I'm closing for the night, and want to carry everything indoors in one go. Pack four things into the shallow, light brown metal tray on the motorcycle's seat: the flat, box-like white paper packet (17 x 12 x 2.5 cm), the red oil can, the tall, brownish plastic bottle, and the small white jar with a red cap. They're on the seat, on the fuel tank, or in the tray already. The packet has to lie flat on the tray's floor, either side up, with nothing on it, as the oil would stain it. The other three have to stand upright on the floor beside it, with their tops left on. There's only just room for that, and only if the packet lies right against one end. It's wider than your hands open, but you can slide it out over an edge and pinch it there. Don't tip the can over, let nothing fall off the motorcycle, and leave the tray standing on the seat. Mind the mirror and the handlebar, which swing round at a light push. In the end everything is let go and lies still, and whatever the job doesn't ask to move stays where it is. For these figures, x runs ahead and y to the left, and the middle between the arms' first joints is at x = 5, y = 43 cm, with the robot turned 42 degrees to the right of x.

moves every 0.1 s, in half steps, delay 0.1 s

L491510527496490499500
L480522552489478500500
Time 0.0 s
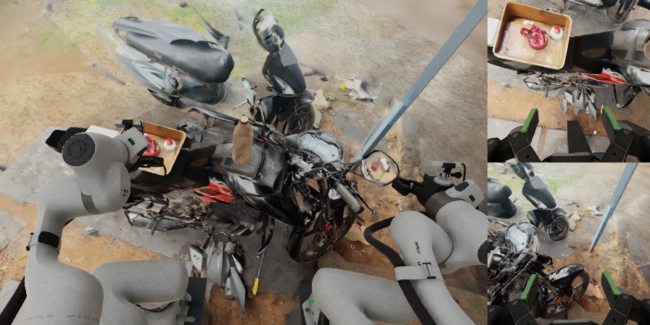C557 R637688362505554584600497496091e579657205 L423689373505588547600496496091e431645225

L475530573487470500500
L467534591484466502500
L463532603480462503500
L461528603480464503500
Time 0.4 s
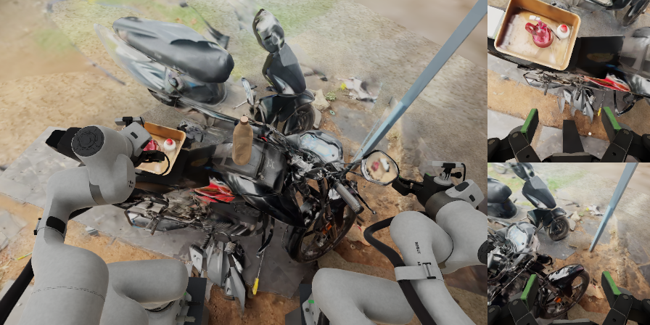C557 R637688362505554584600497496091e579657205 L421694380501590543600495508091e433637233

L460528606480464503500
L460528608482462502500
L461526603482464502500
L459526604482464504500
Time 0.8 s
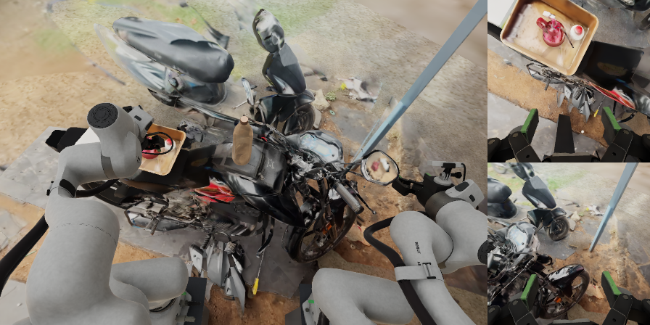C557 R637688362505554584600497496091e579657205 L417699392495594534596495526091e436625252

L457526605482464504500
L459526600484464504500
L459528600482464504500
L459528600480462503500
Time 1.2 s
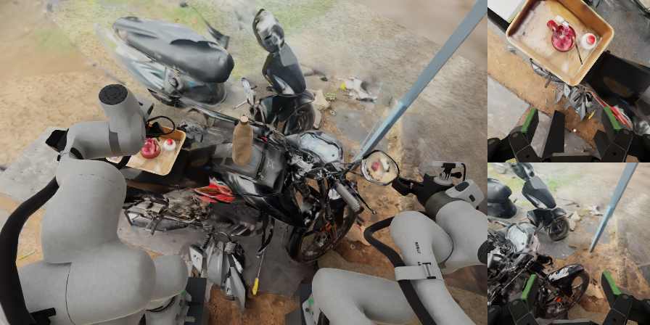C557 R637688362505554584600497496091e579657205 L413704405491596526591497542091e436619272

L459526593480464503500
L460528595482466502500
L459532598482468504500
L461534593482470504500
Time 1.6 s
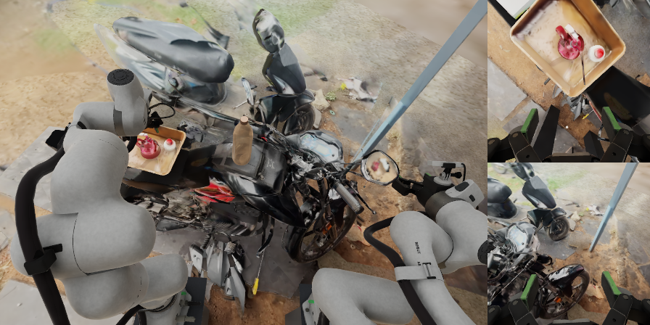C557 R637688362505554584600497496091e579657205 L408709417488598516582501557091e432618290

L462540590484472504500
L464548589487476505500
L464548583489480504500
L472534563491486505500
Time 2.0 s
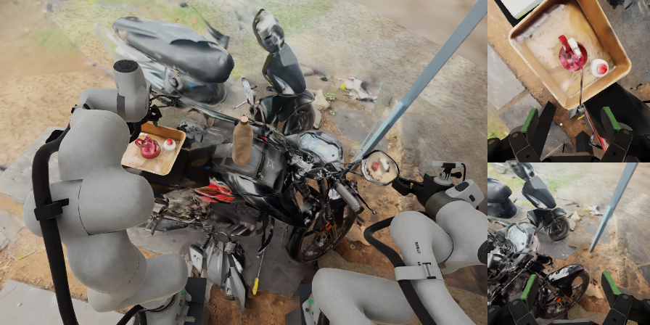C557 R637688362505554584600497496091e579657205 L404717428486599508574505567091e428621307

L474530552493490505500
L477524542496492506500
L479522535496494506500
L480520533498494505500
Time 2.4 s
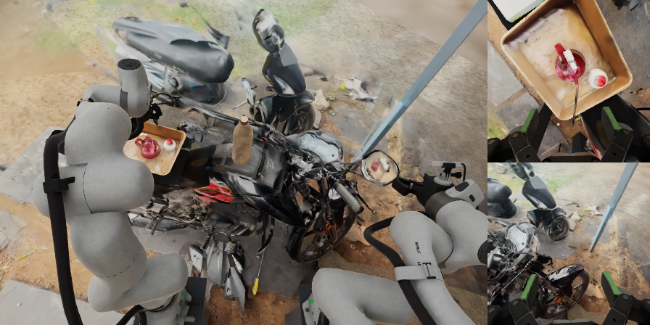C557 R637688362505554584600497496091e579657205 L402723435486599505572506570091e426625317

L481516530498496505500
L480514528498496505500
L480510526499496504500
L481510524499496504500
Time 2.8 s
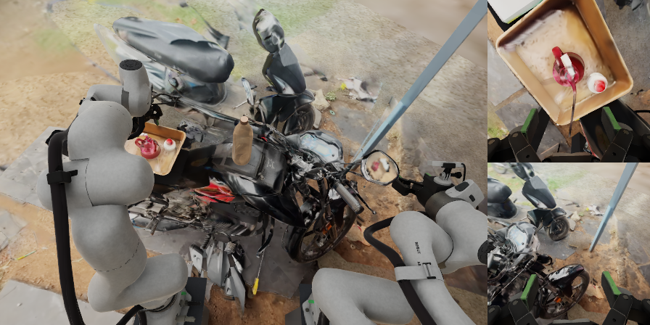C557 R637688362505554584600497496091e579657205 L402727438487599504571507570091e425627321

L481508524500496506500
L481510524500496506500
L483506523500498506500
L484502521
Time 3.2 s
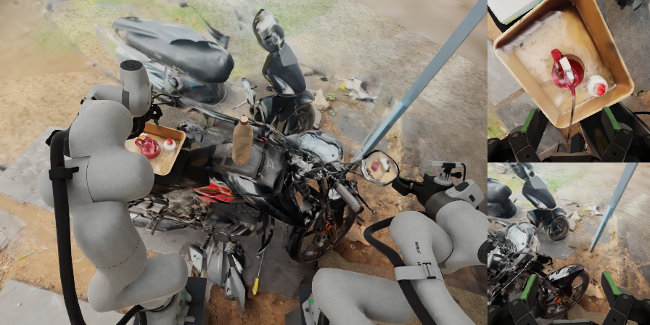C557 R637688362505554584600497496091e579657205 L401729440487599503570507571091e424628323

L485498518
L486496516502498506500
L486494514502498506500
L490496512
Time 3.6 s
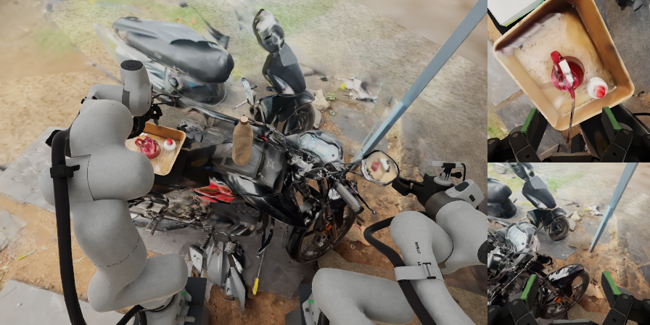C557 R637688362505554584600497496091e579657205 L400729441486599503570508571091e424629324

L493498509
L496500506
hold
hold
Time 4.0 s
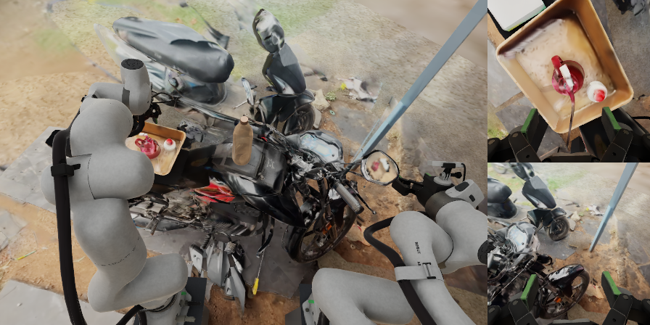C557 R637688362505554584600497496091e579657205 L399729442484599504570508571091e423629325

hold
hold
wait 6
L495528498500500500484
L491558499500502500484
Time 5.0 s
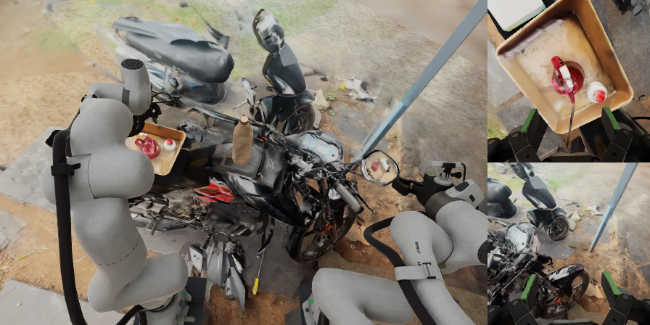C557 R637688362505554584600497496091e579657205 L399729442484599504570508571091e423629326

L489566500500502500484
L488582502
L488584502
L487578500502502499500
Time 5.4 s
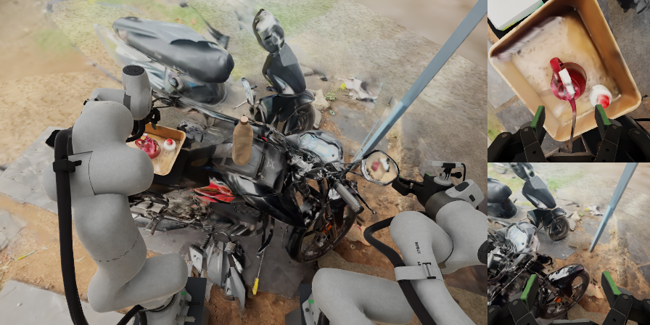C557 R637688362505554584600497496091e579657205 L397737442484599503570509571075e422631328

L489556500
L491546499
L491536499
L492534496503504501500
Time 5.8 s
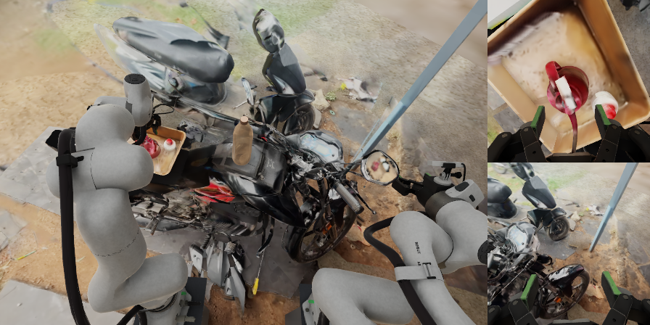C557 R637688362505554584600497496091e579657205 L396746443485599503570509571075e421634332

L492534496
L494532496
L494530496
L492528496
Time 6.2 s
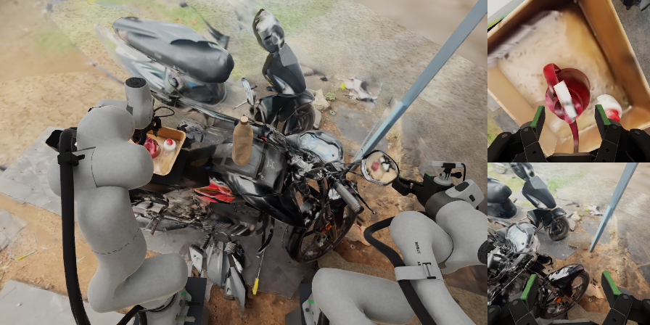C557 R637688362505554584600497496091e579657205 L395750443485599503571509570075e420635333

L492526496
L492524496
L494520496
L496514495
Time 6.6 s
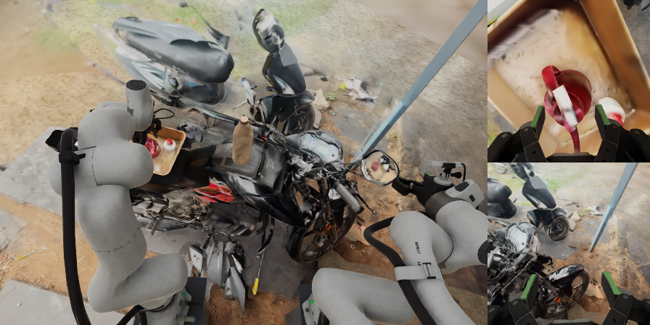C557 R637688362505554584600497496091e579657205 L395752443485599503571509570075e420636334

L496510495
L496508495
L496506495
L498506494
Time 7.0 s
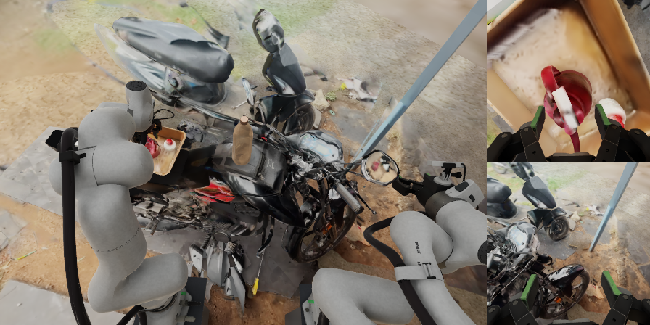C557 R637688362505554584600497496091e579657205 L395753443485599503571509570075e420636335

L498506494
L500504494
hold
L501496497
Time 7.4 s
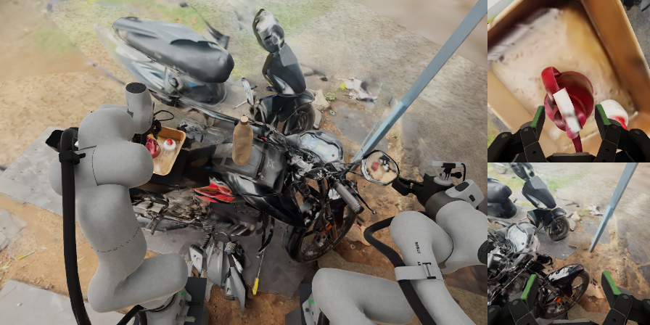C557 R637688362505554584600497496091e579657205 L394755443485599504571508570075e420636335

L502494499
L502494499
L502494499
L502494499
L502494499
L501496497
hold
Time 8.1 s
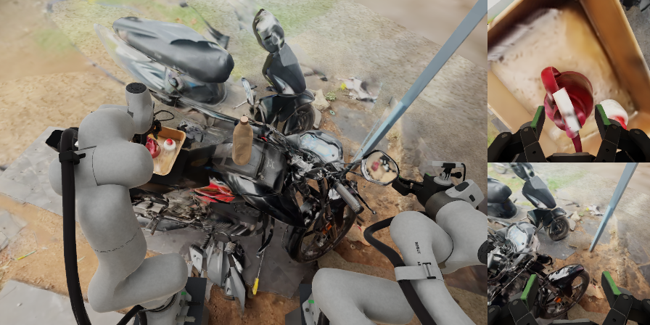C557 R637688362505554584600497496091e579657205 L394754443484599505571508570075e420636335

hold
L501502496
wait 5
L500498500500500500460
L500498500500500500460
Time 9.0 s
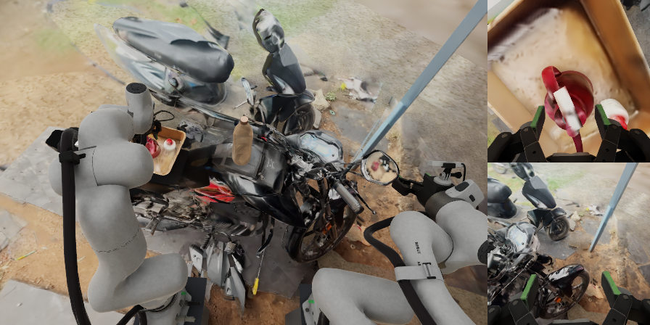C557 R637688362505554584600497496091e579657205 L394754443484599504571508569075e420636334

L500500500500500500460
L500500500500500500460
L500502500500500500460
L500502500500500500460
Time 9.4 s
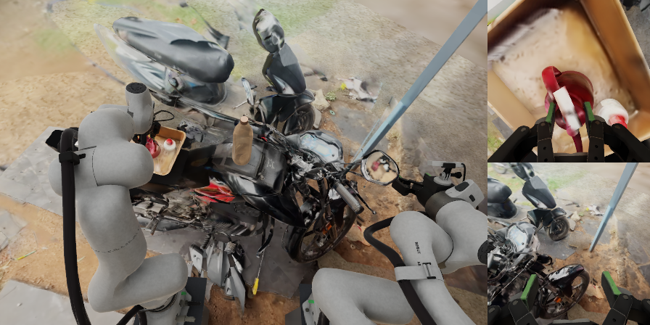C557 R637688362505554584600497496091e579657205 L394754443484599504572508569045e420636334

L500500500500500500460
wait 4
L512480487500492500490
L523458475500484500490
L540460452502468499490
L552464437504456499490
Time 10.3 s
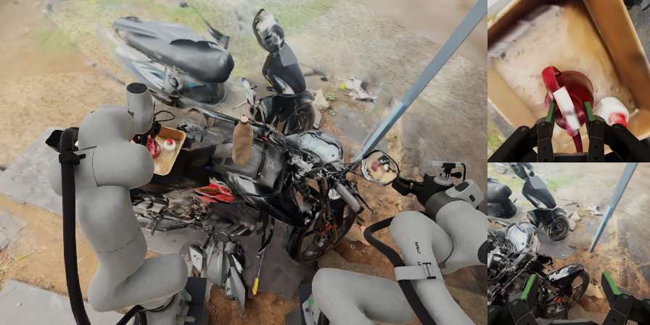C557 R637688362505554584600497496091e579657205 L396753441484599504570509571045e421635333

L542472446506462498490
L540480445506462498490
L534484454506464498490
L533486461506464498490
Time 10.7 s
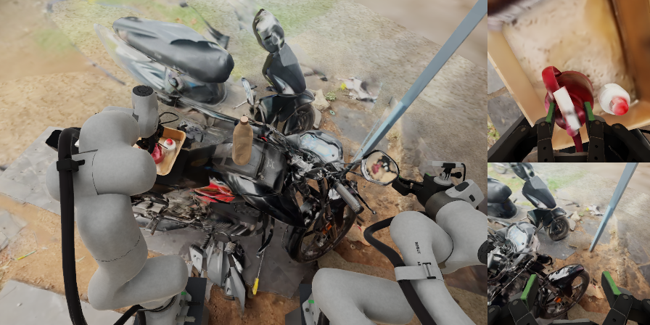C557 R637688362505554584600497496091e579657205 L402751433483599501556509582045e424631327

L530486470508470497490
L522492484508480497490
L514498493508486497490
L509502501508490497490
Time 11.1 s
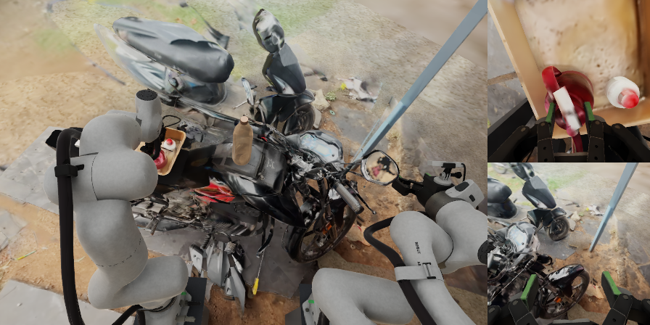C557 R637688362505554584600497496091e579657205 L405752427483599499547509588045e426628324

L506500506506492498490
L507500508506494498490
L509502512506494500490
L509506512506494500490
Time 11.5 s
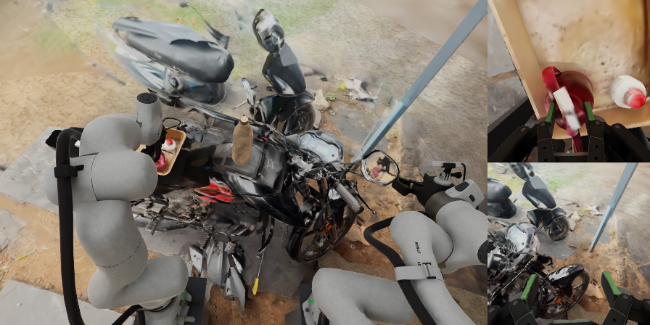C557 R637688362505554584600497496091e579657205 L406754425483599499546508588045e426628324

L508508510506494500490
L504506511506494500490
L502504510506494500490
L500502511504494499490
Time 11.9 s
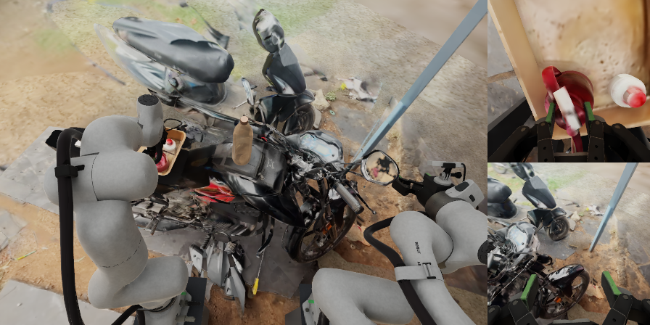C557 R637688362505554584600497496091e579657205 L407755425484599500546507588045e426628324

L500500511504494499490
L500500511504494499490
L500500511504494499490
L500500511504494499490
L500500511
L502500510
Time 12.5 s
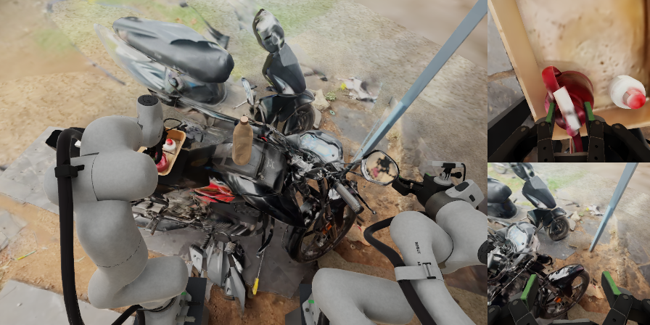C557 R637688362505554584600497496091e579657205 L406755426484599501544507589045e426628324

L503500509
L505500507
L505500507
L505500507
L505500507
L505500507
L504500505
L504500505
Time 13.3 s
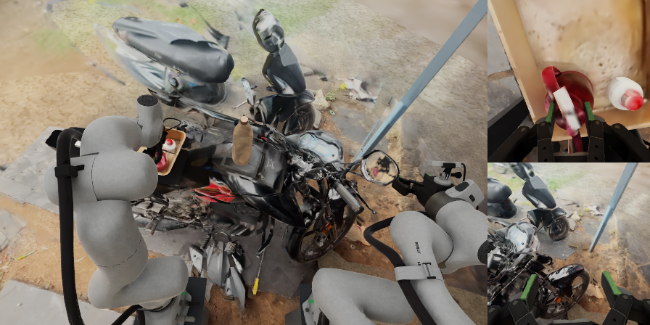C557 R637688362505554584600497496091e579657205 L406755426484599502544506590045e426628324

hold
hold
hold
hold
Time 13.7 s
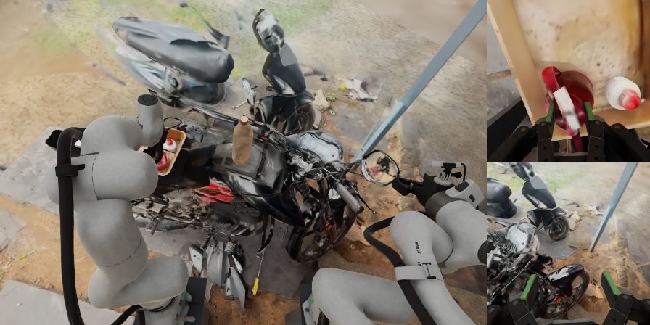C557 R637688362505554584600497496091e579657205 L407755427484599502544505590045e426629324

hold
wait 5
L499500496498500501528
L499500496498500501528
L499500496498500501528
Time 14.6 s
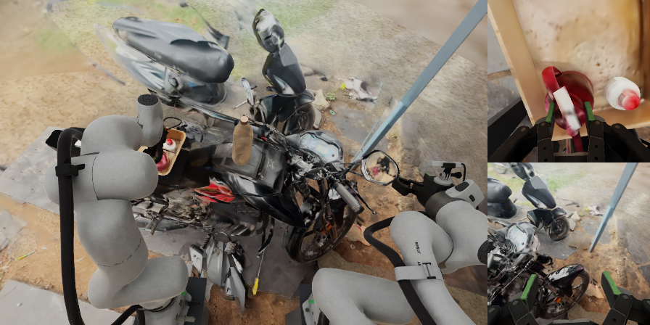C557 R637688362505554584600497496091e579657205 L407755427484599502543505590048e426629325

L499502496498500501522
L501504496500500500508
L501504496
L501504496
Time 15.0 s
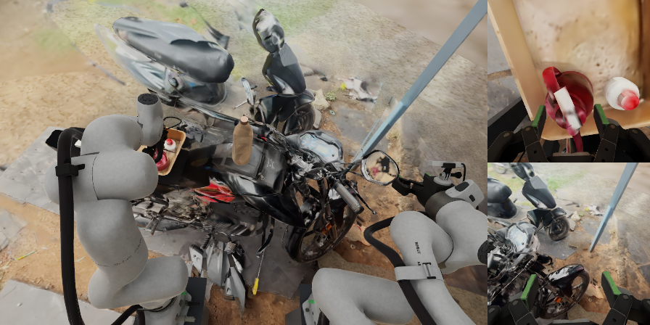C557 R637688362505554584600497496091e579657205 L407755427484599502543506590073e426629325

L501504496
L501504496
L501504496
L501504496
hold
L503456497
L506408498
L508366499
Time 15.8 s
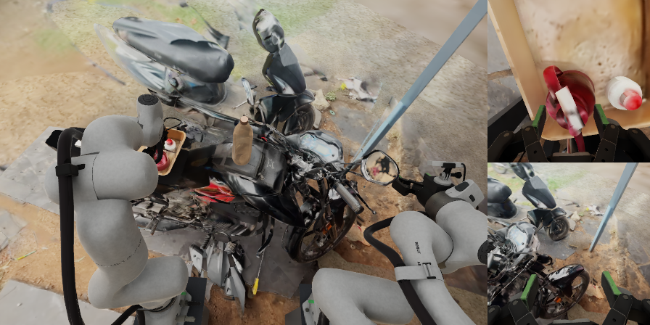C557 R637688362505554584600497496091e579657205 L407754427484599501543506590073e426628324

L508338497501504502500
L492354503501514502500
L476384511501522502500
L451436524503534501500
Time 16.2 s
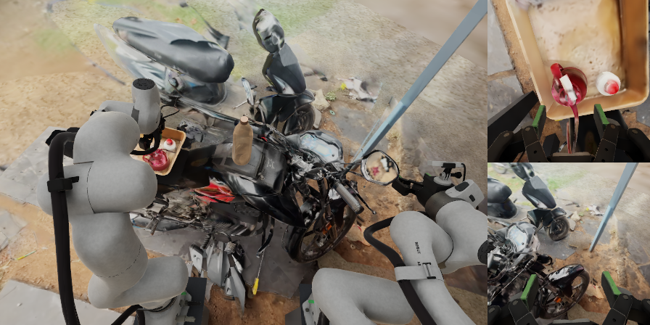C557 R637688362505554584600497496091e579657205 L407735428483599503545505589073e427624316

L428478537503540501500
L435498532503532501500
L429510545504534501500
L427514556505540502500
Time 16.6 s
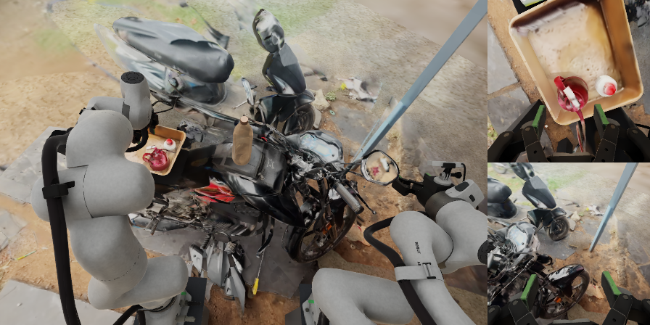C557 R637688362505554584600497496091e579657205 L400730430483598507559504581073e426624315

L438512552505534502500
L429514557505536502500
L422514562507540502500
L433510556507536502500
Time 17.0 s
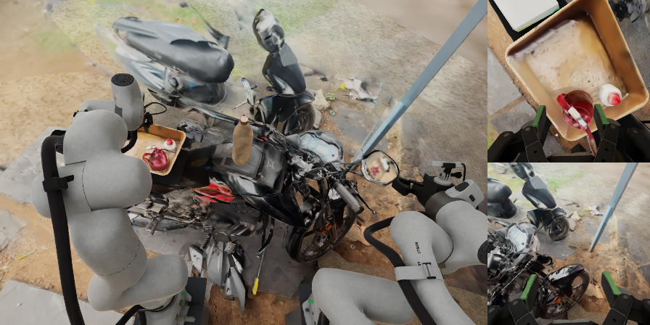C557 R637688362505554584600497496091e579657205 L391733435484598512572504570073e424626318

L425510557507538502500
L422512560507540502500
L434508553505534502500
L427510558506536504500
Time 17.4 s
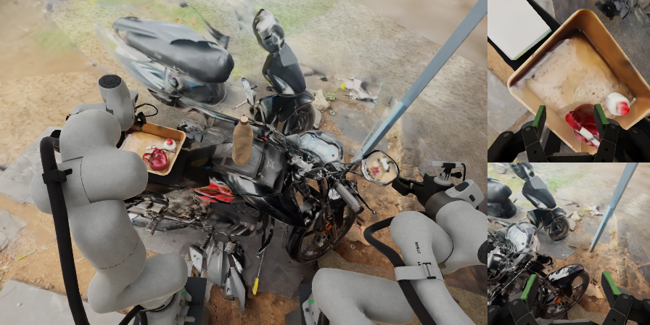C557 R637688362505554584600497496091e579657205 L382735441486598517583502555073e420628323

L425512563508540504500
L437510557507536502500
L428512560507538502500
L423514564507540502500
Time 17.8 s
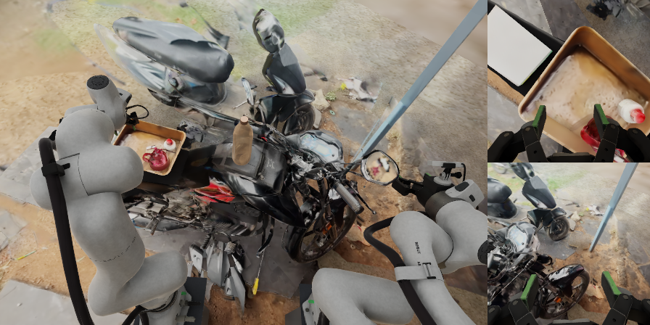C557 R637688362505554584600497496091e579657205 L373737446488597521591503540073e416632327

L436508557507534502500
L429510562510536503500
L424512566510542503500
L436508557509536501500
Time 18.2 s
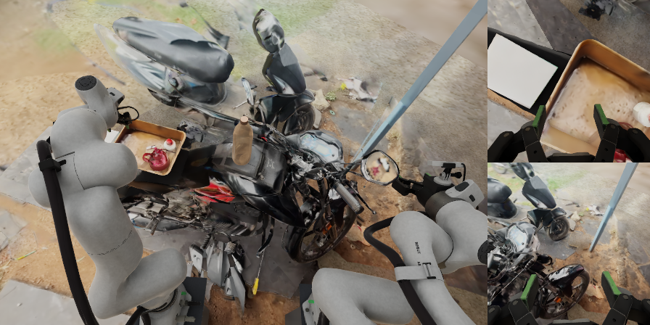C557 R637688362505554584600497496091e579657205 L364739452491596525597503524073e410637332

L426510561509538501500
L421512563510540503500
L433510556507534502500
L431510557507536502500
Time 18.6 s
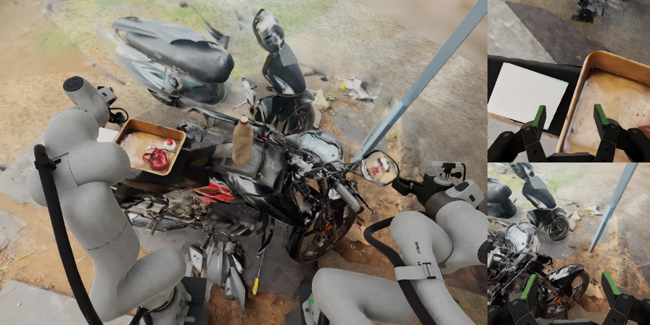C557 R637688362505554584600497496091e579657205 L354741458494595530600504506073e403643336

L434510553506536500500
L438508552506536500500
L451504541504526499500
L456502537504522499500
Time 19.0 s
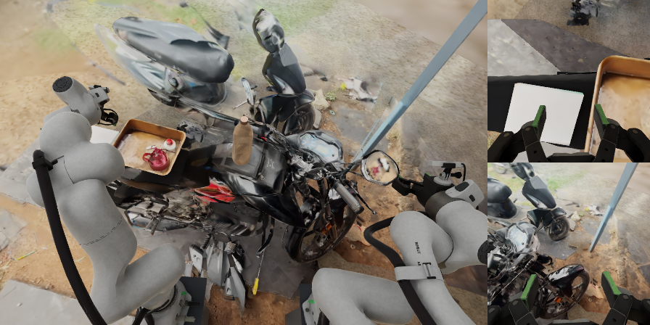C557 R637688362505554584600497496091e579657205 L346744463498595532599505490073e397650339

L463500534504520499500
L465498532504520499500
L465498527504518499500
L466498525504516499500
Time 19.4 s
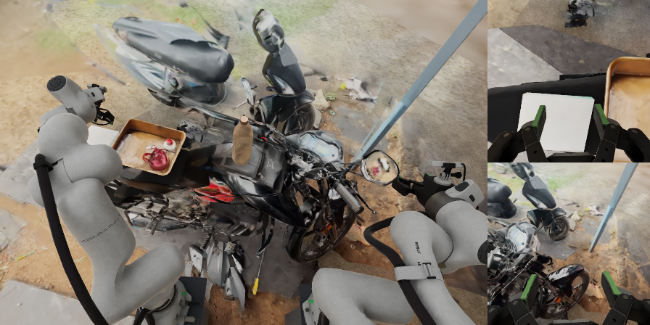C557 R637688362505554584600497496091e579657205 L342745467500594533598506482073e393655342

L470498523504514499500
L471498521504514499500
L473498520504514499500
L474496518504514499500
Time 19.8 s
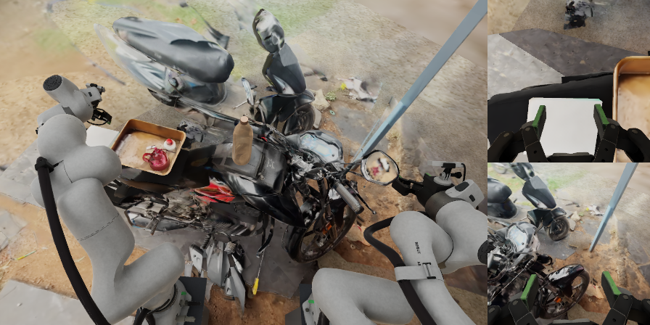C557 R637688362505554584600497496091e579657205 L339746469502594534597506477073e391659343

L479496514504510499500
L485494512504508499500
L488494509503506497500
L490492508503506497500
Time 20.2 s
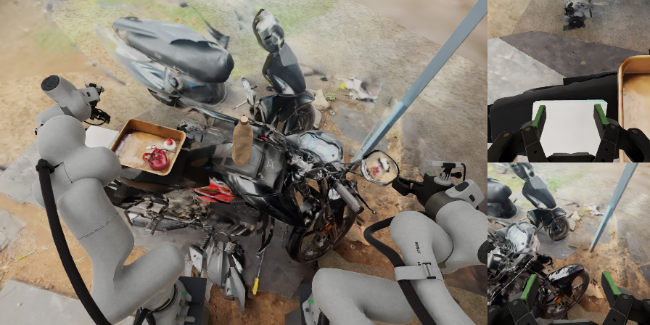C557 R637688362505554584600497496091e579657205 L337746470503594534596507474073e390662344

L489492506
L489494504
L492498503
hold
